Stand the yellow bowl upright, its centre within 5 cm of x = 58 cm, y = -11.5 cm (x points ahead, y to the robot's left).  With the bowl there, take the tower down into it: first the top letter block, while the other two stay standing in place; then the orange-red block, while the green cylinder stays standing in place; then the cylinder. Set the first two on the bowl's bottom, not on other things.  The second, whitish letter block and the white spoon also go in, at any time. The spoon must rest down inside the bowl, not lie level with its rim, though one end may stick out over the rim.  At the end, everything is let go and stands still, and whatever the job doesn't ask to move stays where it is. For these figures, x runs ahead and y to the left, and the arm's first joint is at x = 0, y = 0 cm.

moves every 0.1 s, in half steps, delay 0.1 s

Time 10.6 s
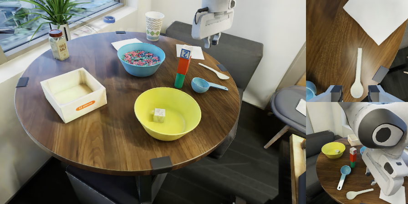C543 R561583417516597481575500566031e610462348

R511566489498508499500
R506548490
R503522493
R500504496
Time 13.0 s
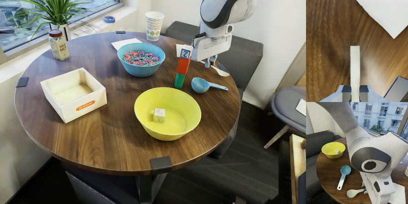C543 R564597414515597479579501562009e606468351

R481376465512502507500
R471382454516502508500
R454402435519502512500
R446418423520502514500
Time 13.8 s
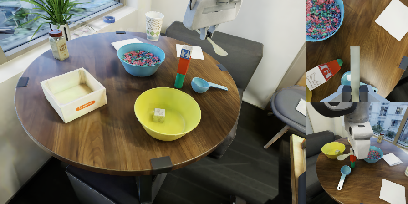C543 R542562389497600503580501560009e621446328

R424510404524504516500
R425516407524504516500
R424522408524502516500
R424524408522502515500
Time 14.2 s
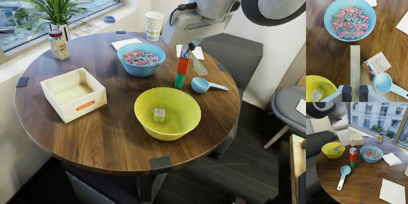C543 R526564369485597520581500559009e618447321

R422528408520502514500
R421530411518502514500
R430538421515502510500
R439542436512502507500
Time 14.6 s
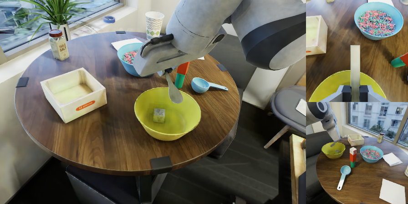C543 R511569351477592531581501559009e608451314

R462540466509502505500
R479540483505502504500
R496520499
hold
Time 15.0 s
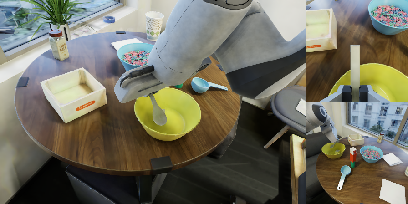C543 R502579341474589537582500558009e598459307

R500492500
R502496501
hold
hold
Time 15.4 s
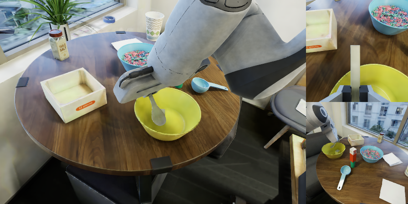C543 R502579341474589537582500558009e597459306

hold
R502518501
R503540503
R499552502
R497546503
R495526502
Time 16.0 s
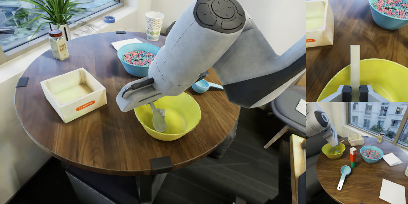C543 R503585341474589537582500558009e594462305

R497516503
R497510501502500501514
R497506501502500501511
R496504499499500502507
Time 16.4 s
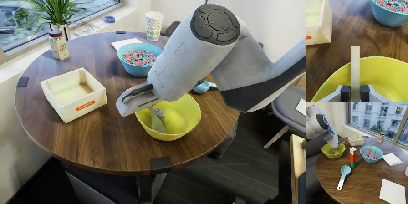C543 R503589342474589538582500557018e592465304

R496502500
R497502503
hold
hold
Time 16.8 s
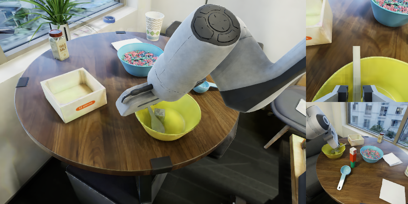C543 R503589342473589538582500557018e592465304

hold
hold
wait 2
R510482495498498499500
R519464490494496500500
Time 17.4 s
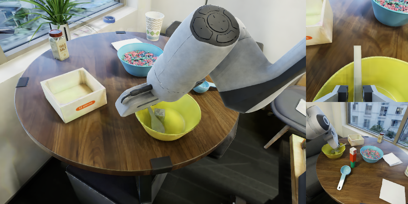C543 R503589342473589537582501558018e593464305

R541450499481490499513
R558450512470484499513
R560474528467484498507
R544486524472486500500
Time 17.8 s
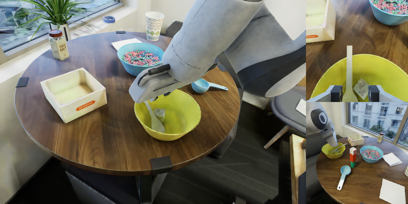C543 R510580343471593522577509563032e602456316

R532500512473486498500
R530490512474484501500
R540492524473484498500
R538488523474486501500
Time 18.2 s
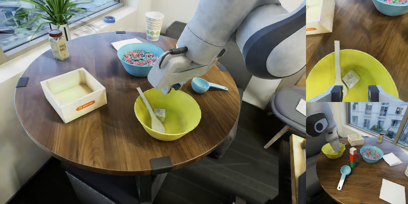C543 R518579347470595502570521568031e611454333

R540494520470486499500
R531494514476486501500
R538498523476486501500
R544502524474486501500
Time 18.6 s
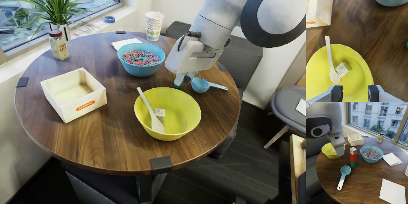C543 R525578353471594482564533569031e622455348

R538512517479490498500
R522522511487494499500
R500518489
R498506493
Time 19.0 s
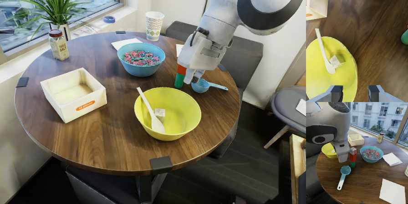C543 R531580356472591468560542568031e630458357

R503500503
R504502500
R504502500
R504502500
hold
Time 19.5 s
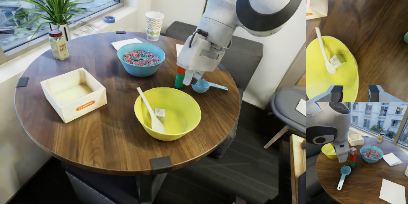C543 R531581356472591468559543568031e629458357

hold
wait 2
R494518493
R490536487
R483550483
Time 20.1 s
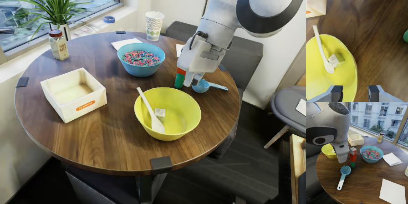C543 R531583355473591468560542569031e628459358

R482552485
R488536493500500500494
R490524494500500500494
R494510498500500500489
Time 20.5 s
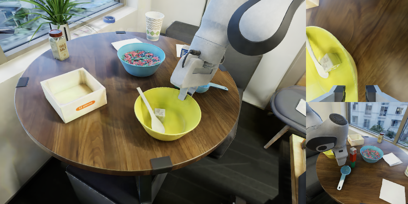C543 R528591352473591468560542569023e621464360

R496506499499500502489
R498504499499500502490
hold
hold
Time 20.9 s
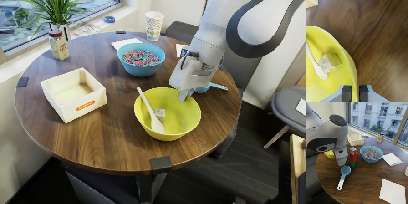C543 R528592352473591468559542569008e620465361

hold
hold
hold
hold
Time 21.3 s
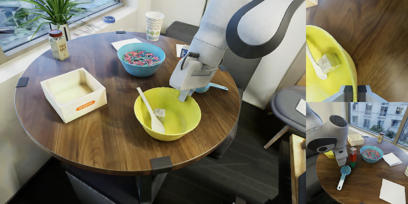C543 R528593352473591468559542569005e621465361

hold
R504476501500500500495
R507454505500500500495
R531424519
R552412527
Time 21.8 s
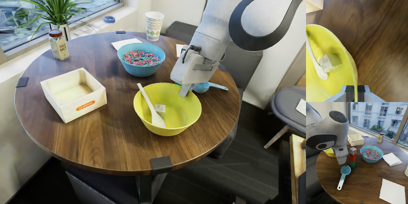C543 R528589352472591468559542569002e623463360

R575418540
R584432543500500500504
R591446548
R592452551
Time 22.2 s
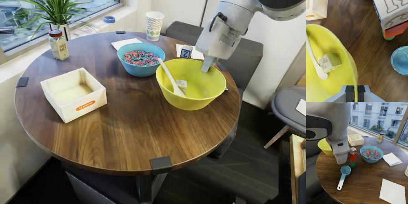C543 R543571362472591469559542569002e641450350

R586452559
R578452564
R563452576
R549452583
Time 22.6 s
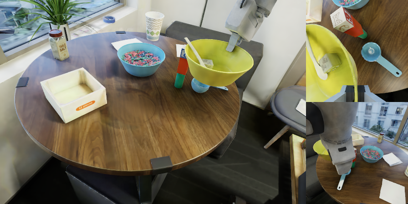C543 R558563374472591469559542569002e652444341

R523450595
R509450598
R489458601
R478462601
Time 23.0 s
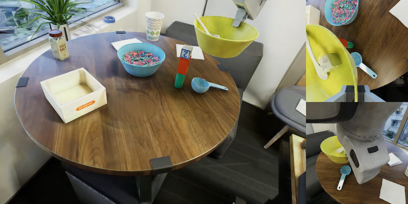C543 R565551396472591470559542569002e656446343

R472492601
R472516601
R475562581
R477586564
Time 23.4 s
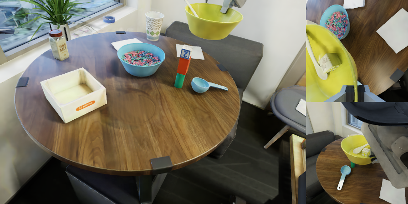C543 R560551416471591469559542569002e655455358

R484606541
R488608530
R494604517
R496598511
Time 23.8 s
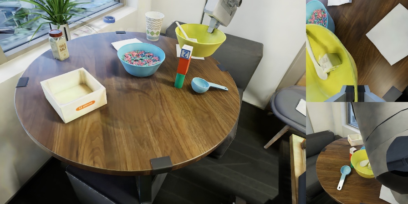C543 R558573424472591468559543569002e651468372

R496574505
R497554503
R497520503
R497504501
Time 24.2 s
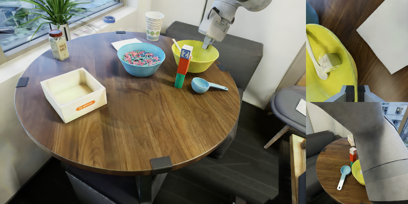C543 R557588425472591468559542569002e648476378

R497496501
hold
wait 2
R501510496
R504524495
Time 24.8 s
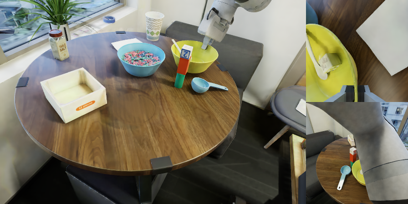C543 R557588425472591468559542569002e648476378

R504526495
R501520498
R500508500502500501524
R497504501502500501524
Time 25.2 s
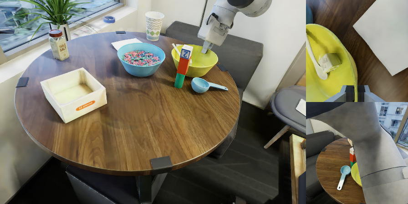C543 R558592425472591468559542569005e647478379

R498504499500500500517
hold
hold
hold
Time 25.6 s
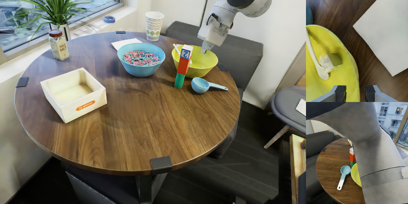C543 R558592425472591469559542569023e647478379

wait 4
R506478507
R512454513
R516414513505494498515
R517392506508490495515
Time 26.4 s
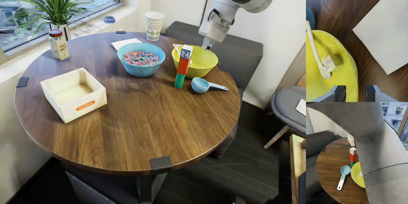C543 R559586427473591469559541570027e648475377

R498396478512488492522
R484410457514486492513
R461438429517484489508
R449452416520482488500
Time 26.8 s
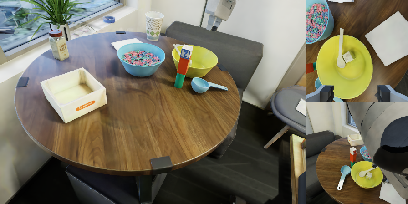C543 R557566422480595476554531579054e646461366

R436472405521480485500
R436484405522482487500
R437496407520482486500
R437498407520482488500
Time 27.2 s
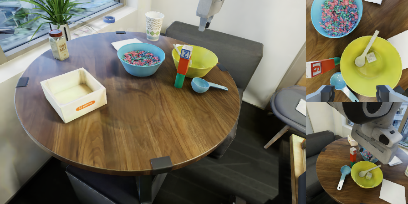C543 R543560403492599489543514589052e637453354

R443502416515488489500
R450504429511492494500
R471518454508494497500
R481524471505496498500
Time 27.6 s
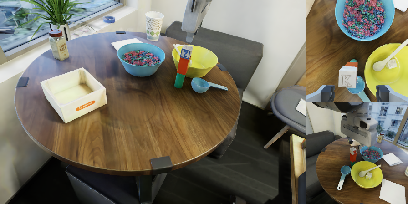C543 R531561386499600498535502594052e629452349

R494518489
R498506499
R500498504
hold
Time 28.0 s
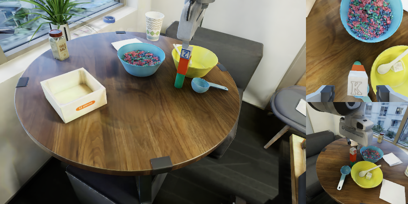C543 R529563383500600500534500594052e627453349

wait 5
R502514501500506500500
R504530501500510500500
R502536501500508500495
R497530501500504500495
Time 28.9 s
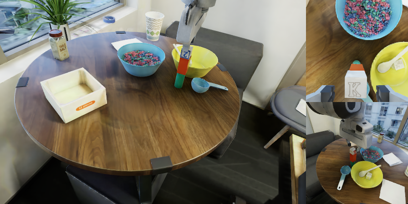C543 R531567383500600499538500592050e626454350

R497512503500502500493
R496504500499500502493
R497500501499500502493
R498502499500500500493
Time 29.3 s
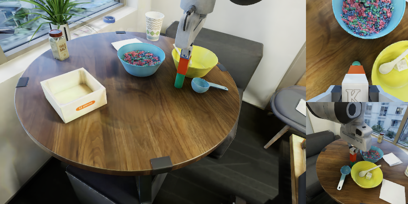C543 R530569384500600499539500592033e625455351

R500502500500500500493
R498502499500500500493
R500502500500502500495
R500502500500502500495
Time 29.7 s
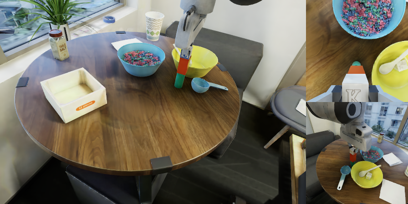C543 R530569384500600500539500592029e625455351

R511490511500498500506
R521478523
R551484552500488500500
R570498568500476500500
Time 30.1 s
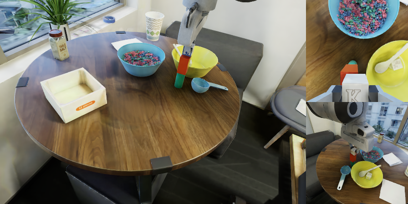C543 R533568388500600500537500593029e627455351

R580530576497468501500
R575544578499464502500
R549564557500468500500
R530576539500474500500
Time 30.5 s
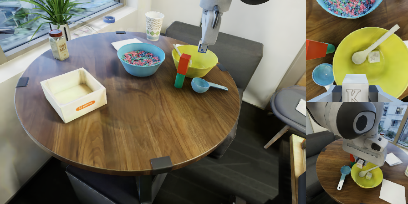C543 R549574403500600499514501599029e633456356

R507568516500484500500
R498550510502492501500
R496516505
R496500500
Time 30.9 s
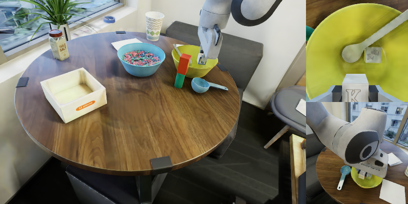C543 R552587407500600499504501600029e632463364

R499494502
R502496501
R502496501
R502496501
hold
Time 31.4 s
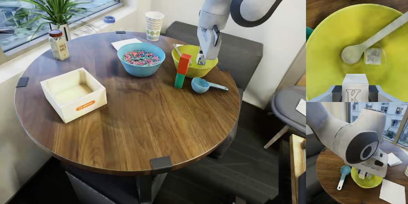C543 R551587407500600500503500600029e631463364

hold
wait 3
R498520499
R496540500
R493554502
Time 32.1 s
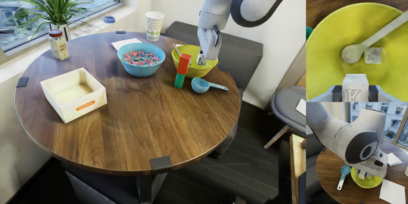C543 R551589406501600499503501600029e631463364

R490550505
R494530504
R494520504
R497510503500500500514
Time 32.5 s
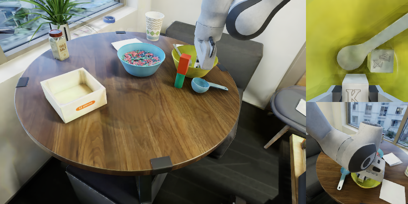C543 R550597406501600499503501600029e628468368

R497508503500500500511
R499504502500500500508
R499504502
hold
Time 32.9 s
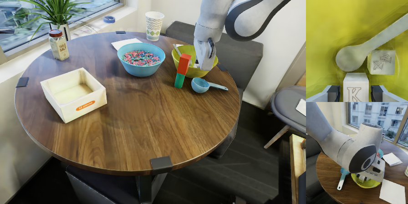C543 R550598407500600499504501600038e628469368

hold
hold
hold
hold
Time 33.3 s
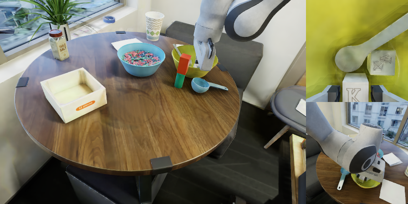C543 R550598407501600499504501600038e628469368

hold
R498474499
R498448499500502500500
R494406489500512500514
R491388479498520499514
R474388458498526499508
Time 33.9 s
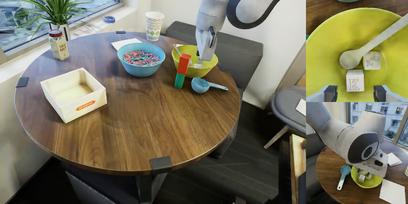C543 R548586406500600500510500600049e629463362

R461396444498530499500
R446426428498530499500
R439448419498528499500
R445488427500520500500
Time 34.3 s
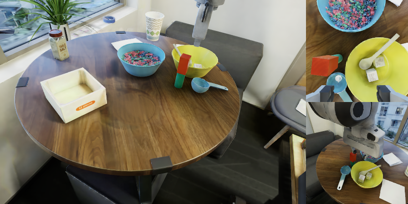C543 R539566394500600500530501595053e629453350

R453508443500514500500
R477530472500510500500
R487540489500506500500
R498528499
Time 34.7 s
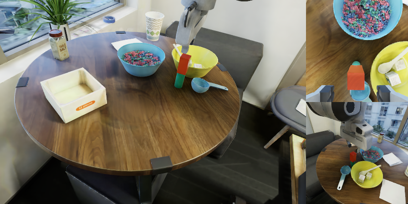C543 R530569384500600499539501592053e624454348

R500508500
R500494500
R503496499
hold
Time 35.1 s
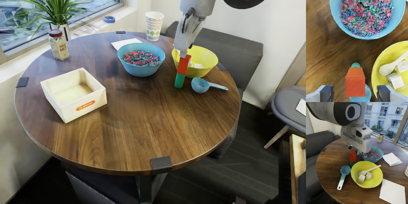C543 R530571384499600500540500592053e623455350

hold
R501520498
R503540499
R500546500500498500495
R499536502500498500495
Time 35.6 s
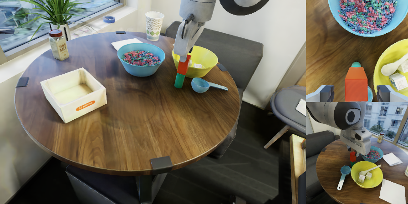C543 R531576384500600499540501592051e622457351

R499512504500500500493
R497504501500500500493
R497502501500500500495
R499502502500500500493
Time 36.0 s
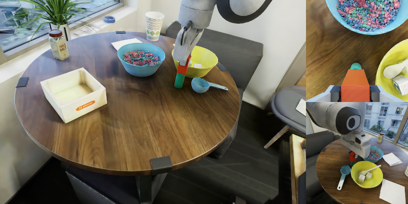C543 R531579384500600499540501592036e620458352

R499502502500500500493
R499502502500500500493
R498502499500500500493
R498502499500500500495
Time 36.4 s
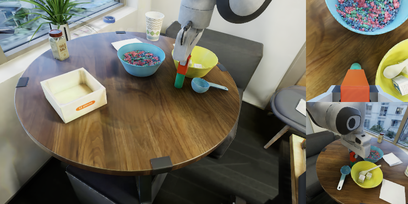C543 R531579384500600499540501592029e620459353

R500502500500500500495
R500502500500500500506
hold
R503484503
R504466506
R518454526500492500500
R529454541500486500500
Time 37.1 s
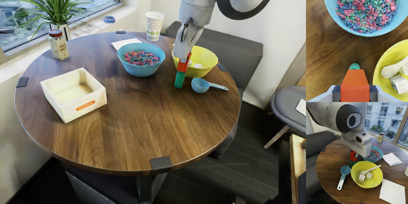C543 R531576385500600500539500592029e622458352

R548482566500480500500
R556502577498472499500
R557514584498468499500
R554518587499468502500
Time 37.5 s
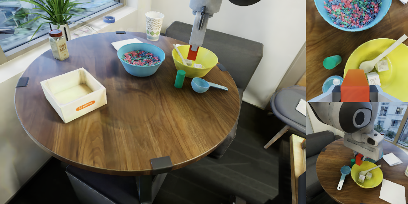C543 R541573399501600499522500597029e627456354

R546522576500474500500
R539526565500480500500
R520528538500488500500
R509528521500494500500
